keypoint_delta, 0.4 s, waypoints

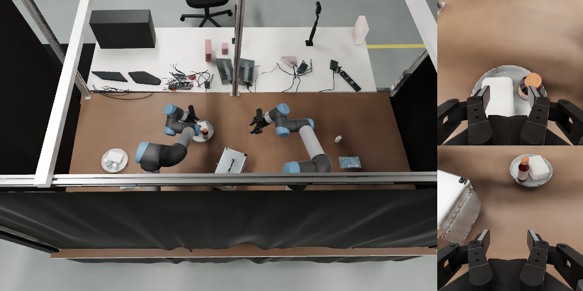R 221 1820 1041, -59 80 1, 2 0 100, 52. L -143 1912 1136, 58 80 14, 23 0 -97, 52. Camera 2055, 0 89 45, 100 0 0

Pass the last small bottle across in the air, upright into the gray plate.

R675549555474488537512489541
